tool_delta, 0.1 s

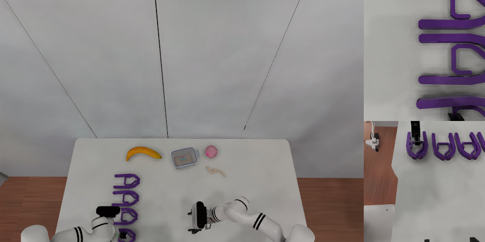R 54 1257 202, -49 87 -1, -1 0 100, 64. L -275 1333 148, 0 100 3, 100 0 1, 5. Camera 1351, 1 87 50, 100 -1 0

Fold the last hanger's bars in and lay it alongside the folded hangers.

R466500475500493501500 L501500505500500500495
